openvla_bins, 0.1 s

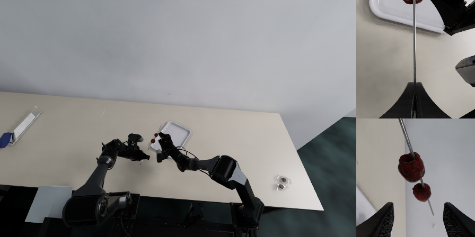R -104 117 905, -62 -54 57, 8 -77 -63, 53. L -187 208 824, 40 38 84, 89 8 -46, 1. Camera 919, 1 -62 -79

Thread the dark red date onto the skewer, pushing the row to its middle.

128 128 133 109 121 137 139 128 128 128 128 128 128 0
